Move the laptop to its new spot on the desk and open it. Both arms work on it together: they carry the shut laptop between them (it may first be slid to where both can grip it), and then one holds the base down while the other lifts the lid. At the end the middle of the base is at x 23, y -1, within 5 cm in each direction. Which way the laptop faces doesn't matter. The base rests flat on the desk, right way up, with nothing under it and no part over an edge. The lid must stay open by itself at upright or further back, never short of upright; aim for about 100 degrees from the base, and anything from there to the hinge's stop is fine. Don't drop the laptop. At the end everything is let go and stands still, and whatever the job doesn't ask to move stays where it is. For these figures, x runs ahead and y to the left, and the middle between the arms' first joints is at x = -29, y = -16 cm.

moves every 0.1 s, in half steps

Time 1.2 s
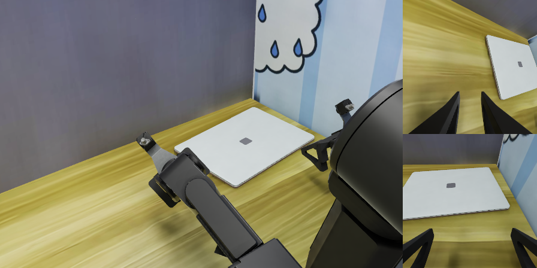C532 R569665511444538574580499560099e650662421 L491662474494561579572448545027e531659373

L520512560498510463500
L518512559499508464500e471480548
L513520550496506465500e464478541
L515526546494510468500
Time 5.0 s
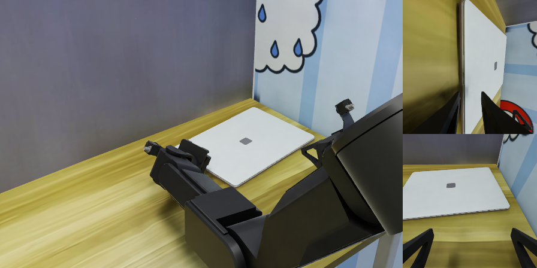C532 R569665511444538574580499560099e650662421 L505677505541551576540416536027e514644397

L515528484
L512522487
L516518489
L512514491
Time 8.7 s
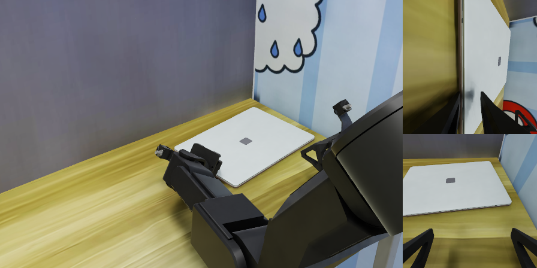C532 R568667512445544571579501561099e649662424 L510680505540552576540416537023e515646395

R468476549492498501500 L518512493
R475480554491500498500 L515512496498504499479
R479506552479500492500 L514514495498504499480
R471504568478500493500 L506504499498502499489
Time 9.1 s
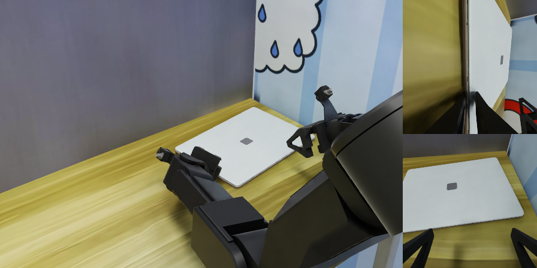C532 R561665520445554564579507561099e640661435 L511681504540552575541416536013e515646394

R466480579482500497500 L500502500497502498489
R472496571479500494500 L491490506501502498489e479486504
R475510564478500493500 L481480508e472480507
R477516560476500492500 L472480501
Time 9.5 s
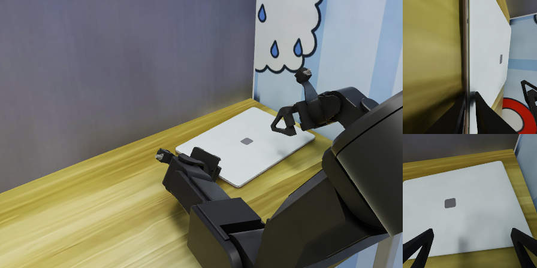C532 R553664531446564554578514561099e630657450 L511681504542551575539415536012e513645394

R477514560476500492500 L462478491501500506490
R480516560476500492500 L456478485502500507490
R482518554478500493500 L450480480502498507490
R494516535486500495500 L452482484504496505490
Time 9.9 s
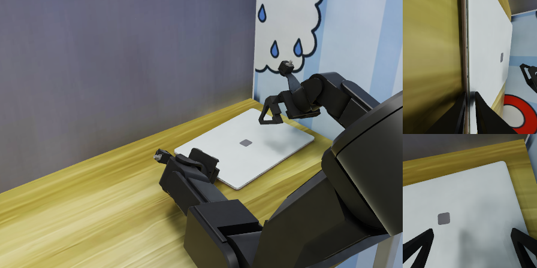C532 R547666540448574543578520560099e623651462 L510681502544552573541416536012e512645392

R498518529494502498500 L452482487504496505490
R498518529 L452482487502496504490
R496518529 L452482484502494504490
R496502525 L452482487504494505490
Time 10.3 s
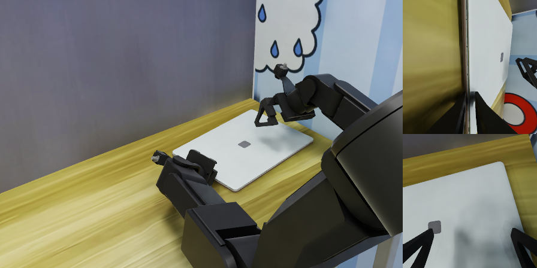C532 R546670544449575542578521559099e621649465 L509681500544552573541416535012e512646391

R499504522 L453482490504494505490
R500508520 L453484490502494504490
R500510520 L451482488502494504490
R502506521 L450484487502494504490
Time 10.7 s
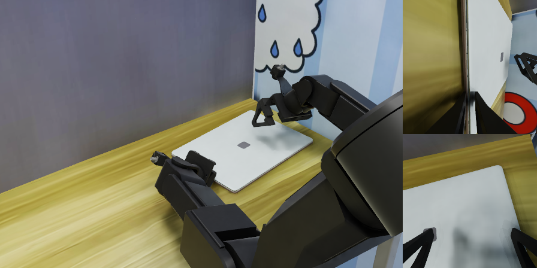C532 R544672546449575542578521559099e619647466 L509681499544552573541416535012e511646390

R502506521 L450484487504494505490
R503506520 L450484487504494505490
R504502515 L451484488502494504490
R504498511 L453484490502494504490
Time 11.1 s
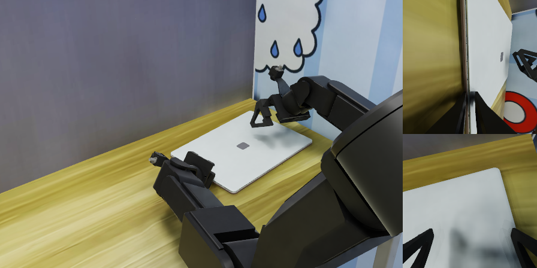C532 R544673547449575541578521558099e619646468 L508681498545552573541416535011e511646390

R506496509 L453484492502492504490
R506494509 L453484492502492504490
R504494508 L455484494503494502490
R501496506 L455484494503494502490
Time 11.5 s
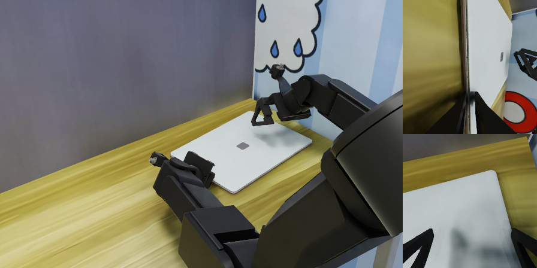C532 R545672549449575542579521558099e619646468 L508681498545552573541416535011e511646389

L455482494502492504490
L456482495502492504490
L456482495503494502490
L456482495503494502490
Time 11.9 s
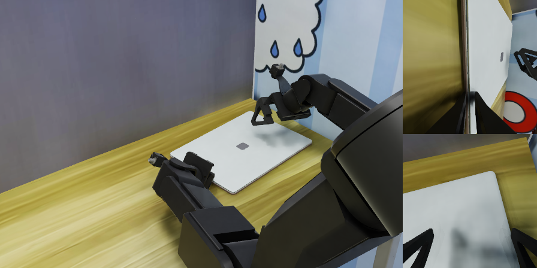C532 R545672549449575542579521558099e619646468 L508681498545552573541416535011e511646389

L456482495502494504490
L455482496504494505490
L455482496505494504490
L478486499503490502514
L502492501502488501508
L499486494500490500513
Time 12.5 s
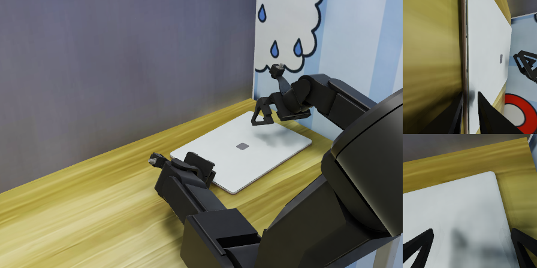C532 R545672549449575542579521558099e619646469 L508680498541552575540416537019e512647388

L491480488498496499506
L479468504503490510540
L469456522506480522540
L466456529508474526529
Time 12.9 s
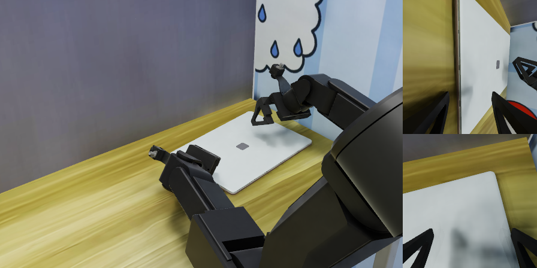C532 R545672549449575542579521558099e619646469 L505676499530555578544420541058e514648387

L472460527509476524510
L482456531508478523500
L486450539509478524500
L488446543512480524500
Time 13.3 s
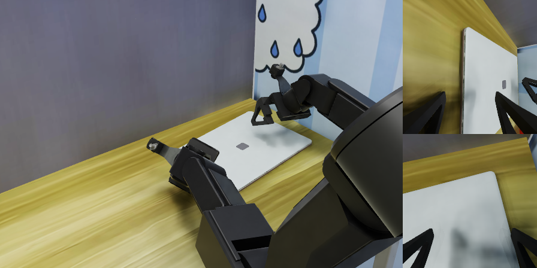C532 R545672549449575542579521558099e619646469 L500675502506558581549428548063e517649389

L486446545514482525500
L484454545514480525500
L482460544512480524500
L486474542508490513500e490480533
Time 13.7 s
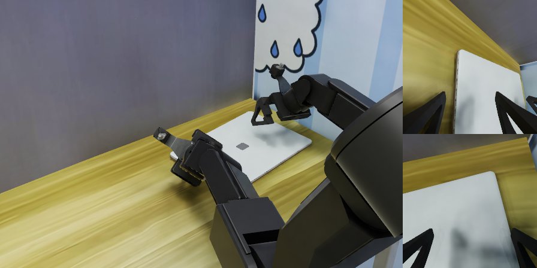C532 R545672549449575542579521558099e619646469 L498673508486553584553433552063e520649393

L488486536e476474529
L474476528504498505500
R508504503 L466468519505496506500
R511508506 L472470514506498505500
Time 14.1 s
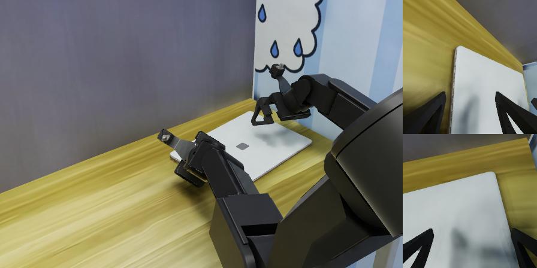C532 R545673549449575542578521559099e619646469 L499675510486554583553433552063e519648395

R517512508 L475472514505498504500
R515514506 L475472514505498504500
R516514505 L475470514506498505500e472482507
R515514504 L475470514506498505500e471482508
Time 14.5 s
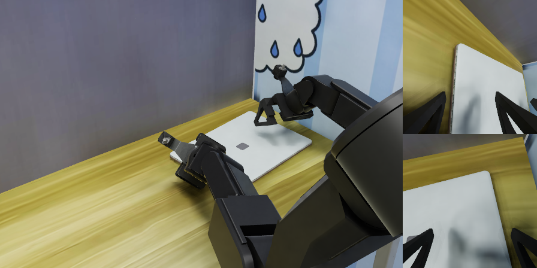C532 R547674550449575542578520559099e621645470 L499676510486553583553433552063e519647395

R513512502 L470470513504500508500
R509508502 L473470512505498504500
R506506499 L473470512505496504500
R506506499 L473470512505496504500
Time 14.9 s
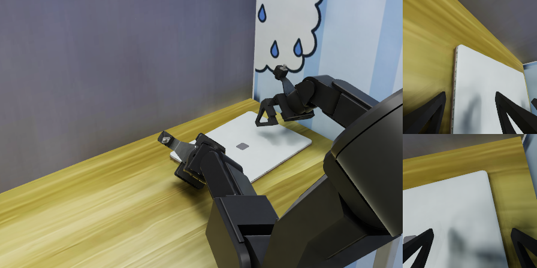C532 R547674551449575542578520559099e621645470 L499676510486553584554433552063e517647395

R506506499 L476468512505498504500
R504504501 L476468512
R504504501 L477470510
L487478508
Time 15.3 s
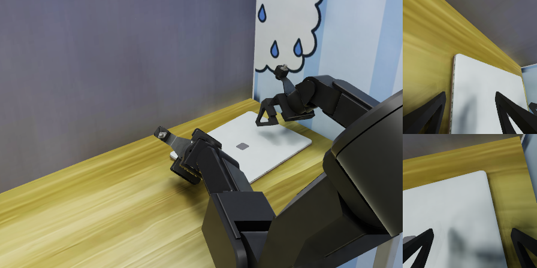C532 R548674551449575542578520559099e621645470 L497673511485552584554433551063e516646395

L495492504
L497496500
L497496500
L497496500
L497496500
L499496502
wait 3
R501510498 L499506502
R501518498 L500516500
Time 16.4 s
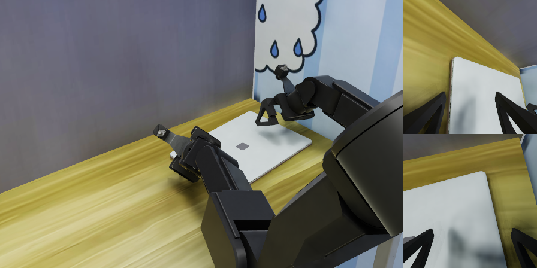C532 R548675551448574543578521559099e621645470 L496673512484551585555433550063e516646396

R500522497 L501522498
R501520496 L501526498
R499514494 L504522501
R495512494 L509518502
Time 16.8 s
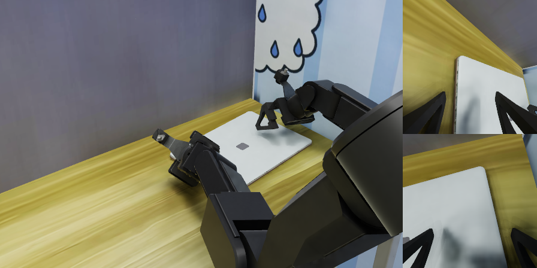C532 R548677551449574543579521558099e622645470 L495676512484551584554433551063e516645396

R492508491 L512510507
R490506487 L514508508e494492508
R483502482 L520506513e496490512
R480500480 L524504515
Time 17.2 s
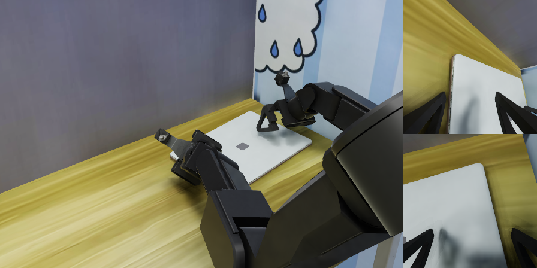C532 R549679551449575543579521557099e622646469 L497675513484550585553432550063e515645397

R471498476500496500500 L522504514
R462494471499494502500 L534502515498504499500
R457496470499492502500 L543496520501508498500
R460496473500490503500 L544494521503510500500
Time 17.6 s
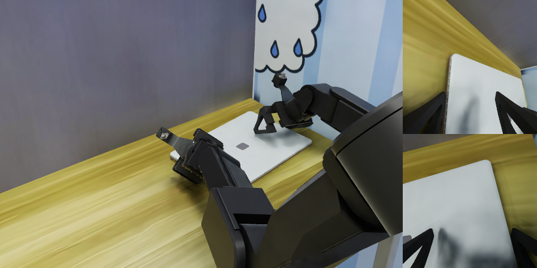C532 R546679549449575541578521558099e621646468 L498675514484551585553432551064e515644398

R452494457497490508500 L519496504503510500500
R442492437493488512500 L504494495502512501500e474492488
R438490426489488522492 L489498484500512500500e464492481
R433490422487488528491 L477494480501512506500
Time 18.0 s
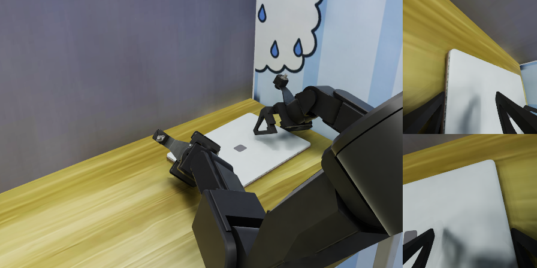C532 R545678545442572538576529559095e621648465 L496676512490551586555431547064e511643395

R435488426486490529487 L472492481500510503500
R441488428484492531492 L478494483502512501500
R444488431482494534486 L478494483502510501500
R445488434480496537490 L479494484502510501500
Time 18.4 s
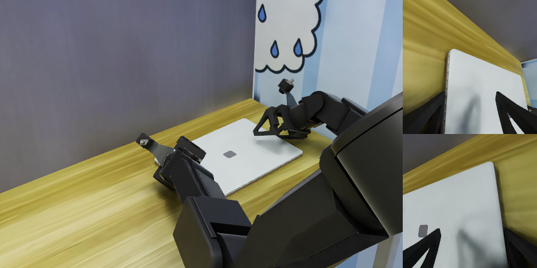C532 R542677538429563531568550554078e621652459 L489676507495551586558432544064e505642391

R449490442482496531484 L484494488502508501500
R451494446486496525489 L490496493502506501500
R451494448488496523494 L494498495500506500500
R452492451488498523500 L495496496500506500500
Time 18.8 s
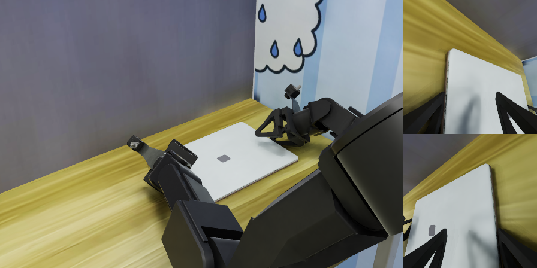C532 R541676535421554529561564548064e621654455 L485676504497551586560432542065e502641388

R457492458491496516500 L499494502
R464494465495494506500e490504490 L505492506
R482494484498498503500e502500501 L490494497500500500500
R501492498501498498500 L472496487499498502500
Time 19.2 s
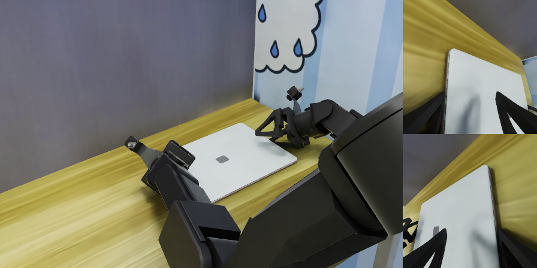C532 R541676534419551529559568544065e622654454 L484676504498551586561432542065e501641387

R512492514501498498486 L460500473499496502486
R518492523503498500486 L459502464499496502486
R518490529503500500493 L476504469499498502493
R502494524501500498485 L498502483500502500485
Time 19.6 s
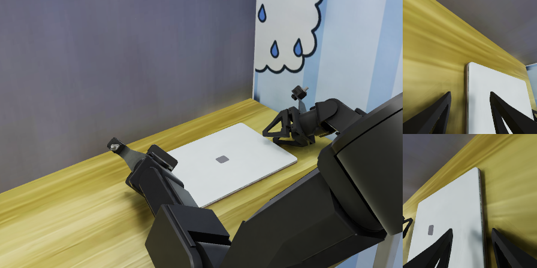C532 R545677536420553528560567545046e624654456 L475674499494551586561434544046e498640384

R486490525502500501485 L514510488500504497485
R479484524502498501491 L514516488500502497492
R483486522 L511518486
R486488522 L510520483
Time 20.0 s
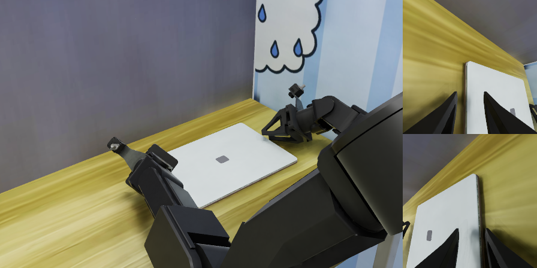C532 R543677540420553528559567545033e623652460 L476674499495551586561433543034e498640383

R487490520 L510518483
R484488518 L509516484
R485488516 L510518487
R487488510 L511518488
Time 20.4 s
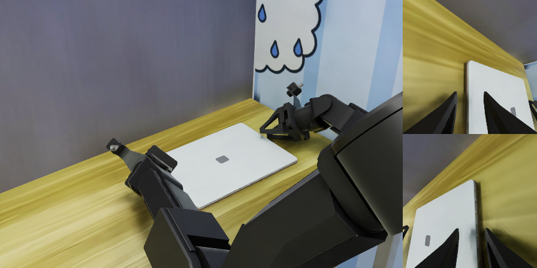C532 R542678542420553528559567544033e622650462 L475674498495550586561433543034e498640382

R490488507 L511518488
R491488506 L511518488
R491486506 L510518490
R491484506 L509514492
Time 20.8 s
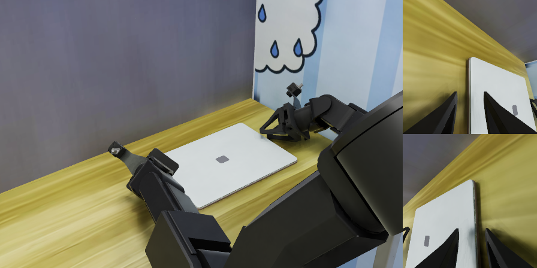C532 R542678542420553528559567544033e622650463 L476676497496551586560433543034e498641381

R489484504 L505506496
R491486506
R496492502
hold
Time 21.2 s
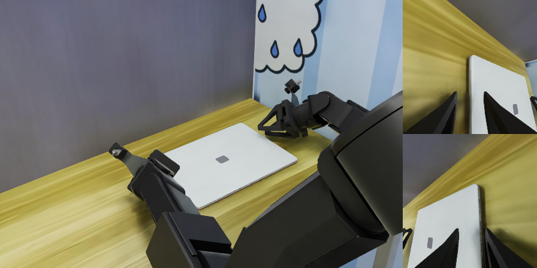C532 R541676543419552528559567545033e621649463 L477676496496551586560433543034e499641381

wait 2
R503502502 L513506502
R508504506 L526510505
R509510504 L528512503
R508516499 L524512505
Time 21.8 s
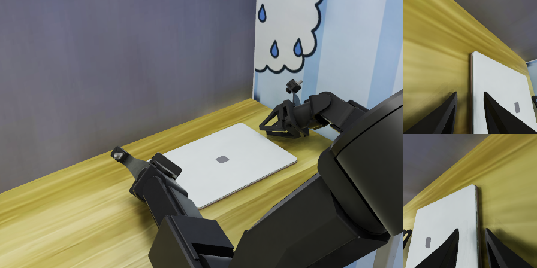C532 R542676544419552528559566546033e622649464 L478677495495552586560433544034e499642380

R503518492 L524508508
R501520488 L524510508
R500520487 L528514506
R499522484 L528516506
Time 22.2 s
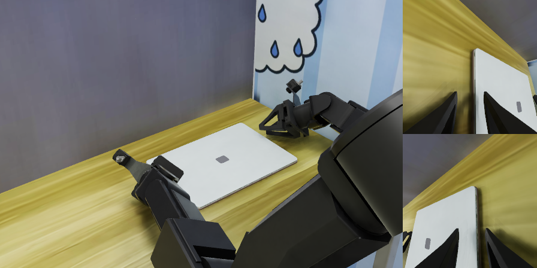C532 R542676544419551529559566547033e622649464 L479679495495551586559433544034e500643380

R500526480 L530514507
R500530477 L531516506
R496530475 L535518506
R492526474 L541522506
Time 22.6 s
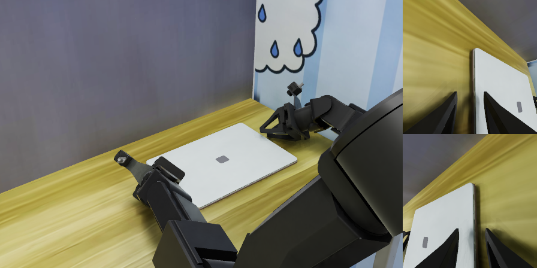C532 R542678543419551529559566546033e623650463 L479679495493550586560433544034e501643379

R486522472 L547520510
R480520467 L553520512497504498500
R472516464 L558518516497506498500
R469514462 L558518516497506498500
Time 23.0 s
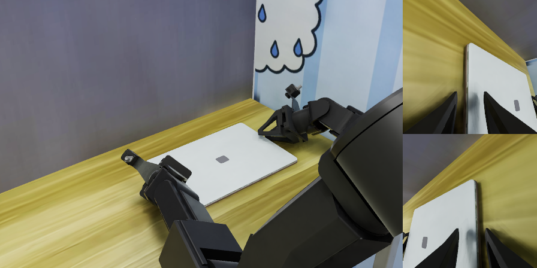C532 R541679542420551530559566546033e622650462 L483679496493550586560433543034e502644380

R475516466 L547518510496504499500
R478514469 L544518508497506498500
R480514470496496502500 L544518508498510496500
R477512468495494504500 L544518511496510495500
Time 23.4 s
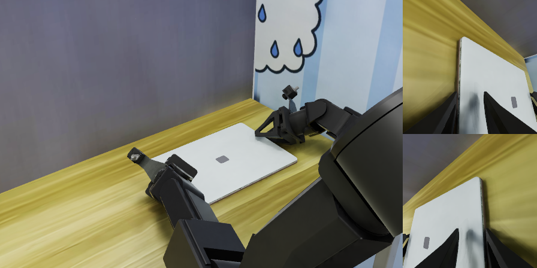C532 R539679540420551530559566546033e621651461 L486679497495550587561433542034e503645380

R478514469495494504500 L537516510496506495500
R477514470496494502476 L539514512499508494476
R477516470495492504476 L540514513499510494476
R474510471496492505486 L541510516501510496486
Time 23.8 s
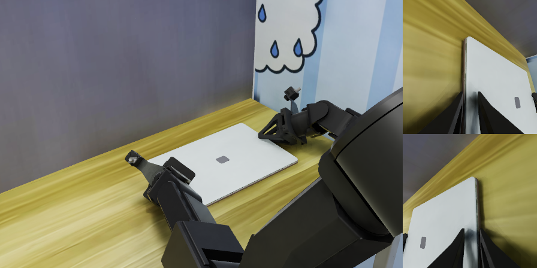C532 R540680541420551530559566546019e622651461 L484680496495550586560433543018e503645380

R473510472496492505491 L540508517501510496492
R473510472495492504492 L541506518501510496492
R473512472494494501492 L541506518500508497492
R474514471494494501490 L541506518498508496490
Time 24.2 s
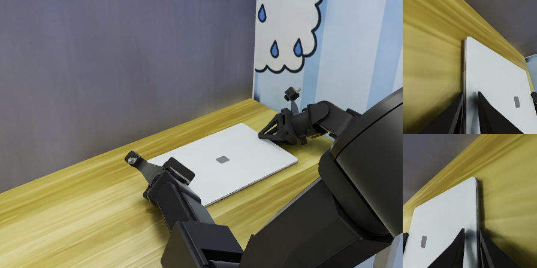C532 R540680541419551529558566547019e622651462 L484680496496550587561432542018e503645380

R473514470494494501490 L541506518498508496490
R474514471494494501490 L541506518500508497490
R474514471494494501490 L541506518500508497490
R473514470494494501490 L541506518500508497490
R474514471494494501490 L541506518500508497490
R471496476498494503490 L537482528504508498490
R468478483499494504490 L535456536508510499490
R466454485501494506490 L534436538508510499490
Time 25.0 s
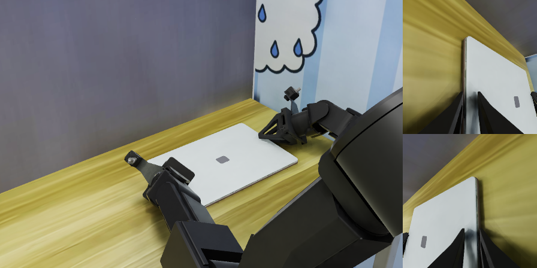C532 R541680541419552528559566546019e622651462 L485680496497551586560432542018e503644380

R465434486502494507490 L536416539510510500490
R463416490506494509490 L533400540513510502490
R461406488509494512490 L528388539516510505490
R458424489508496513490 L526404539515508506490
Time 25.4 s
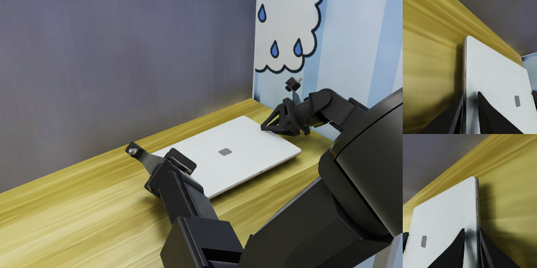C532 R542673541420554527560565546019e622651462 L486674496498552585559432543018e502644379

R458444486506496512490 L523422540515508506490
R458462483502496511490 L526436539515508504490
R459464484503496512490 L524438538512508504490
R459464484504496511490 L524440538514508505490
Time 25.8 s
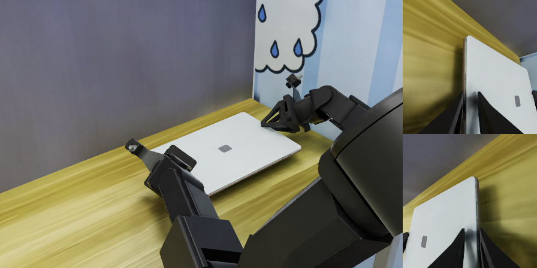C532 R542671541420553528560565547018e622651461 L486673496498552586559432543018e502644379

R458466483503494510490 L524438538514508505490
R458466483503494510490 L526440539515508504490
R459464484503496510490 L526438539515508504490
R452456471503496510490 L515432526512510504490
R444448458503496510490 L506426515512510504490
R432450437504496511490 L491428498514510505490
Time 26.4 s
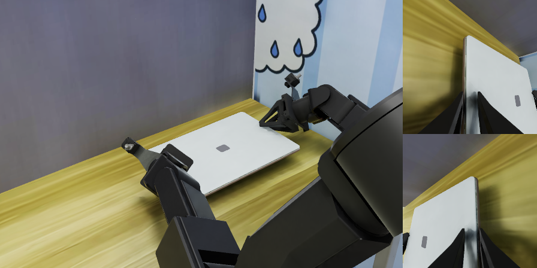C532 R540670538420553528560566545018e620652459 L484671494498552585560432542018e500644377

R428458426506498512490 L487438488514510505490
R425466414504498511490 L482450477512512504490
R425472406503496510490 L483460470510510503490
R437470428503496510490e482510467 L496458489512510504490
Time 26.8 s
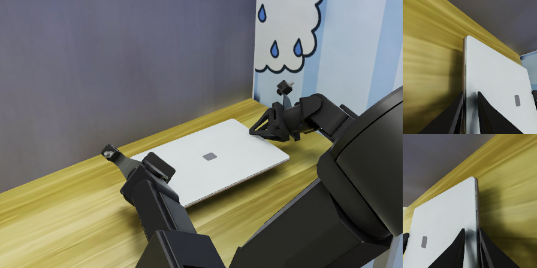C532 R532670527420552531561567543018e616656449 L475670484500552585562433541018e495642368

R437464430504496508490e486508472 L496454492513510502490
R437460428507494508490 L492454487513512502490
R437462428506494509490 L495458486510510503490
R431472416501496508490 L486462479509508504490e495498476
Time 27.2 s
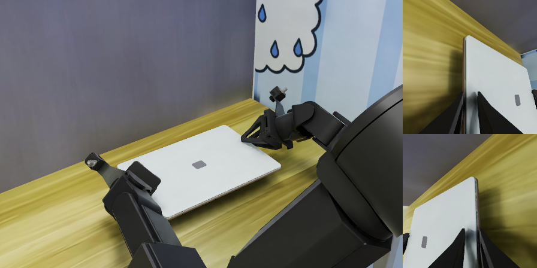C532 R527669518421552532561566543018e615657444 L469670475502552586563433539018e492640361

R430468413503498510490e479506464 L484462478510510503490
R434464421502496511490e490504477 L488460486510510503490
R435470416502492507490 L485466484510510503490
R437468418504496508490 L489474482512510501490
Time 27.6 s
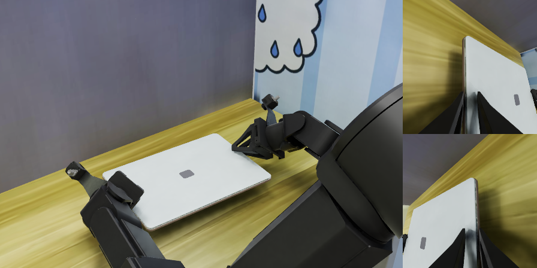C532 R521668508422552535563566542017e614658440 L462669467504550586564432537017e490639354

R439472422501496508490e482502477 L491476488509508502490
R435476416497494510490e488500486 L486478485506508502490
R438468423506492509490 L490480490509510502490
R442470427503494510490 L494484491509510502490
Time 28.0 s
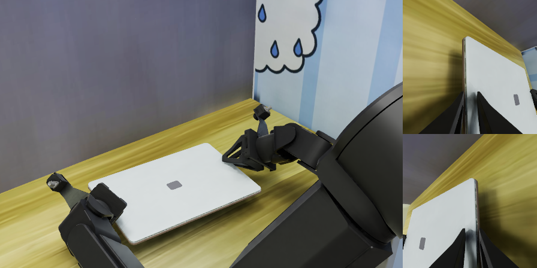C532 R515670499423551537564566541017e614659437 L455669458505550586565433535017e488636348

R442478427500494510490 L495490494507508500490
R449482444499492512490e494496505 L506496509507506500490
R456490459500492510490e502494524 L513500522507506500490
R466492472505490504504 L524504531507508500490
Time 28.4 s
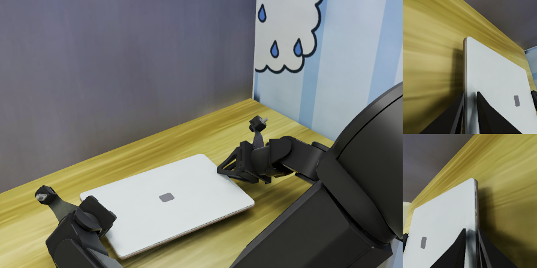C532 R512673493422551537563567540016e615659437 L452673454505551586565433536016e488635346

R466490479502492507500 L530504537508508499504
R468488483501492508500e496494522 L532500541510508500500
R469486482501494508500e500492527 L533498542510508500500
R469478484505492506500 L535494544508508499500
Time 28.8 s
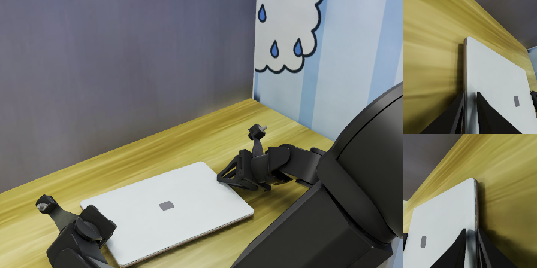C532 R513678493422551537563567540016e617659440 L451677453505551586565433536016e488636347

R466474482502492507500 L533488542509508502500
R468476483502494507500 L532490541509508502500
R468480483501494508500 L534494541508508499500
R469476482501494508500e493492522 L534492541508508499500
